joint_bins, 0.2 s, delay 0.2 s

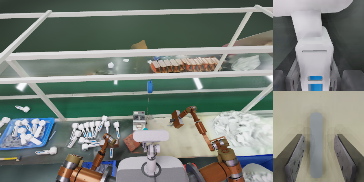R joints 161 -59 -99 -75 57 99 -67, 502 -299 27, -1 38 -92, 100 1 0, 27. L joints 44 98 -71 -115 2 125 -37, 286 294 28, 0 0 -100, 1 -100 0, 18. Camera -113 63 1297, 65 -1 -76, -3 -100 -1

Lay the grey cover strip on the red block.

126 128 128 128 128 126 127 81 126 129 128 125 128 134 128 19
